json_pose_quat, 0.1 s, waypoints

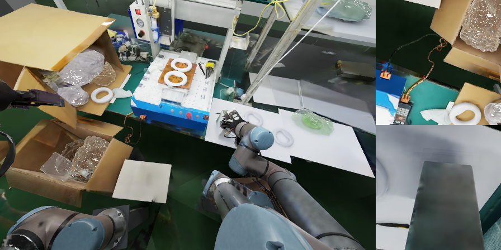R 420 -332 138, 68 -5 -73, 8 100 0, 60. L 368 358 424, 49 -2 -87, 1 100 -2, 88. Camera 73 -1 760, 48 -13 -87, -13 -99 8
{"right": {"position": [0.420, -0.332, 0.138], "rotation": [0.364, 0.038, 0.931, -0.014], "gripper": 0.060}, "left": {"position": [0.368, 0.358, 0.424], "rotation": [0.253, 0.002, 0.967, -0.009], "gripper": 0.088}}

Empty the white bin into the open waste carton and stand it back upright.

{"right": {"position": [0.419, -0.332, 0.132], "rotation": [0.363, 0.037, 0.931, -0.012], "gripper": 0.021}}
